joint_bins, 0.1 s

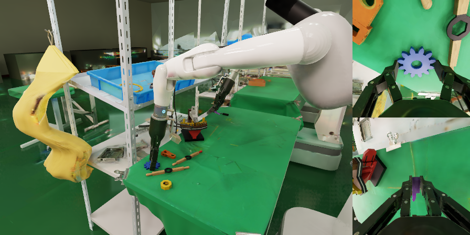R joints 105 -46 -98 9 -38 -84 60, 465 -316 88, 25 51 -82, -14 -82 -55, 16. L joints -111 65 99 -36 94 68 37, 514 335 7, 14 11 -98, -63 77 -1, 72. Camera 2 988 551, 47 -81 -35, -86 -51 0

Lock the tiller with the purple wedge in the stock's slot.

121 131 136 130 136 128 113 0 128 128 128 128 128 128 128 161
